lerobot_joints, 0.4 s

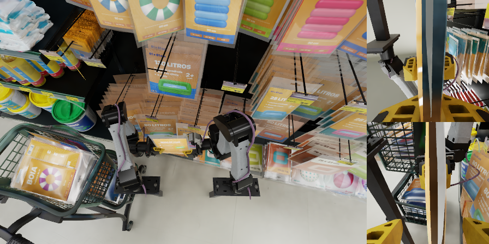R joints 23 123 17 72 -65 -29, 191 13 859, -3 97 -24, 100 2 -5, 58. L joints 17 162 60 -83 72 3, 197 127 813, -2 -100 2, 100 -2 0, 11. Camera -78 4 1736, 42 2 -91, 2 -100 -1
{"right_j1.pos": 22.8, "right_j2.pos": 123.3, "right_j3.pos": 16.5, "right_j4.pos": 72.5, "right_j5.pos": -64.9, "right_j6.pos": -28.8, "right_grip.pos": 61, "left_j1.pos": 17.2, "left_j2.pos": 161.5, "left_j3.pos": 60.4, "left_j4.pos": -82.8, "left_j5.pos": 71.8, "left_j6.pos": 3.4, "left_grip.pos": 12}

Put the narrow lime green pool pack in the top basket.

{"right_j1.pos": 20.6, "right_j2.pos": 121.4, "right_j3.pos": 15.9, "right_j4.pos": 67.9, "right_j5.pos": -65.2, "right_j6.pos": -31.5, "right_grip.pos": 62, "left_j1.pos": 20.7, "left_j2.pos": 151.4, "left_j3.pos": 57.9, "left_j4.pos": -79.6, "left_j5.pos": 67.3, "left_j6.pos": -7.5, "left_grip.pos": 0}
